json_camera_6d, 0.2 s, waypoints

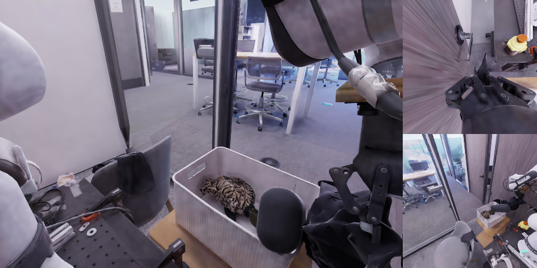R 214 134 224, -20 97 -13, -77 -8 64, 22. Camera 581, -1 -90 -43
{"arm": {"position": [0.214, 0.134, 0.224], "rotation": [-0.608, -0.226, -0.761, -0.768, -0.076, 0.636], "gripper": 0.022}}

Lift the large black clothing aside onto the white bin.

{"arm": {"position": [0.214, 0.134, 0.223], "rotation": [-0.607, -0.225, -0.762, -0.769, -0.079, 0.635], "gripper": 0.029}}
